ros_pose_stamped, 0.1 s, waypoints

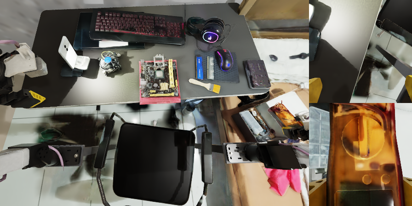R 117 -739 -103, 46 -7 -89, 37 -89 26, 74. L 227 367 187, 8 -23 -97, -93 -38 1, 94. Camera 56 5 547, 29 -2 -96, -1 -100 1
right_pose: {position: {x: 0.1173, y: -0.7387, z: -0.1031}, orientation: {x: 0.947, y: 0.214, z: 0.223, w: 0.086}}
right_gripper: {position: 0.0743}
left_pose: {position: {x: 0.2268, y: 0.3667, z: 0.1870}, orientation: {x: 0.824, y: -0.554, z: 0.097, w: 0.072}}
left_gripper: {position: 0.0936}

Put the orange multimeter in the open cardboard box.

right_pose: {position: {x: 0.1234, y: -0.7274, z: -0.1315}, orientation: {x: 0.940, y: 0.213, z: 0.256, w: 0.069}}
right_gripper: {position: 0.0342}
left_pose: {position: {x: 0.2266, y: 0.3666, z: 0.1865}, orientation: {x: 0.823, y: -0.555, z: 0.097, w: 0.070}}
left_gripper: {position: 0.0944}
